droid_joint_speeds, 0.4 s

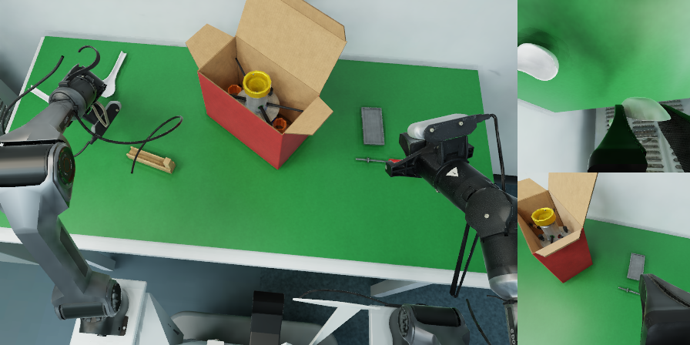R joints 0 56 -44 31 33 -38, 296 -243 252, 77 27 -58, 32 -95 0, 0. L joints 9 113 -75 48 45 86, 417 479 79, 23 58 -78, -93 38 0, 40. Camera -30 1 861, 38 2 -93, 7 -100 0

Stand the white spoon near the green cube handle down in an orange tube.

[0.00, 0.00, 0.00, 0.00, 0.00, 0.00, 1.00, -0.04, -0.06, 0.00, -0.11, 0.03, -0.03, 1.00]
